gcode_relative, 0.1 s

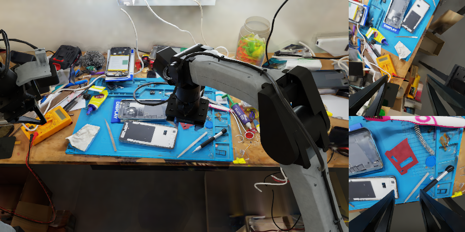R 361 -37 59, 9 -1 -100, -22 -97 -1, 51. L 312 309 193, 13 -32 -94, -92 -40 1, 77. Camera -123 -5 703, 62 0 -78, 0 -100 -1

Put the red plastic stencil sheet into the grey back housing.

T1 G91 G1 X4.6 Y-0.1 Z-0.5 A-0.2 B-0.9 C3.9 S59.7
T2 G91 G1 X0.0 Y0.0 Z0.0 A0.0 B0.0 C0.0 S78.2
